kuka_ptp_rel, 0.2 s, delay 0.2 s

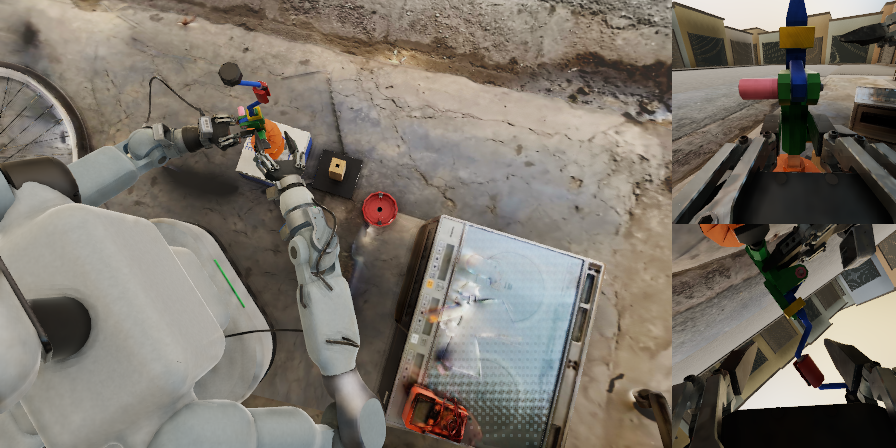R joints -28 56 -41 110 -105 14 2, 361 206 427, 22 96 -18, -78 29 55, 74. L joints -74 72 132 -100 -29 -30 37, 352 286 330, 92 -38 4, -38 -93 -1, 26. Camera 319 -126 1253, 6 9 -99, 83 -56 0

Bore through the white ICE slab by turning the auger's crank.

R: PTP_REL {A1 4.04, A2 1.53, A3 -0.09, A4 1.95, A5 -6.84, A6 -0.89, A7 0.59}
R: GRIP(74.8)
L: GRIP(0.0)
